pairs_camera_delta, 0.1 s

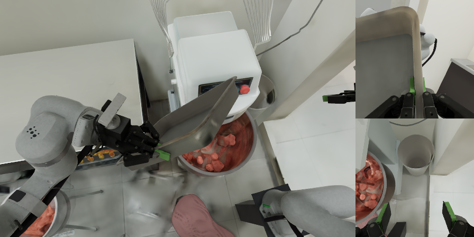R 613 -90 805, -14 -13 98, 97 -21 11, 88. L -28 83 500, 94 32 -11, -32 71 -63, 10. Camera 866, 0 -39 -92

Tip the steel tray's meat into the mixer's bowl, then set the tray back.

L: position x=-40 y=+3 z=+27 rotation rx=+9.2 ry=-6.7 rz=-1.3 grip=-10
